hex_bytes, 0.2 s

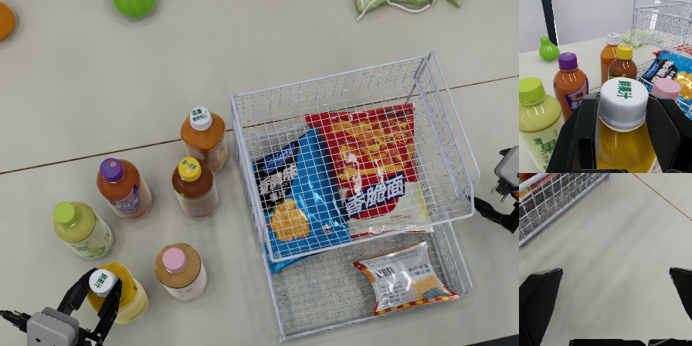R 343 880 309, -48 67 57, 62 -21 76, 82. L -186 749 130, 38 13 92, 93 -1 -38, 29. Camera 942, 0 94 34, 100 0 0

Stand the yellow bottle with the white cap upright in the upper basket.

8008008008008008000009D57A688D79980381CFFF
